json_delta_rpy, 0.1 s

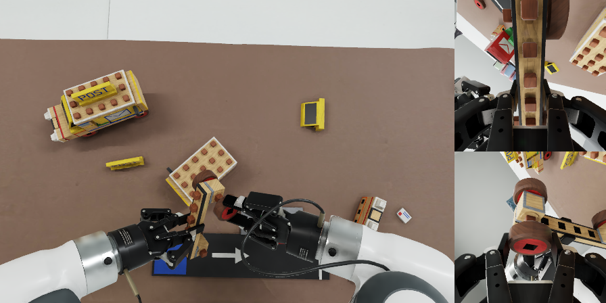R 428 -8 328, 29 90 -33, -59 -11 -80, 52. L 398 64 264, 27 -79 -56, 63 58 -52, 32. Camera 450 10 878, 15 -2 -99, 0 -100 2

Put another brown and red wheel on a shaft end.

{"right": {"position": {"x": 0.3, "y": 0.4, "z": -0.1}, "rotation": {"roll": 0.4, "pitch": 0.2, "yaw": -0.6}, "grip": 0.14}, "left": {"grip": 0.00}}
